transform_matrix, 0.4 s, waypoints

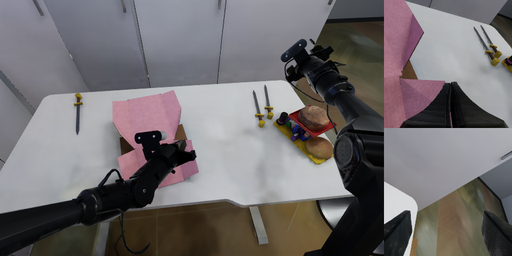R 581 -436 243, 90 -31 -31, 3 -67 75, 66. L 326 -4 143, 80 -46 -39, -29 -86 42, 0. Camera -15 -10 607, 65 -5 -76, -7 -100 0
right matrix: 0.443 0.030 0.896 0.581 0.678 -0.665 -0.313 -0.436 0.587 0.746 -0.315 0.243; gripper: 0.066
left matrix: 0.530 -0.289 0.797 0.326 0.226 -0.858 -0.462 -0.004 0.817 0.425 -0.390 0.143; gripper: 0.000

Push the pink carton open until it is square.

right matrix: 0.094 0.131 0.987 0.627 0.925 -0.378 -0.038 -0.349 0.368 0.917 -0.156 0.247; gripper: 0.052
left matrix: 0.505 -0.150 0.850 0.260 0.000 -0.985 -0.174 0.006 0.863 0.088 -0.497 0.052
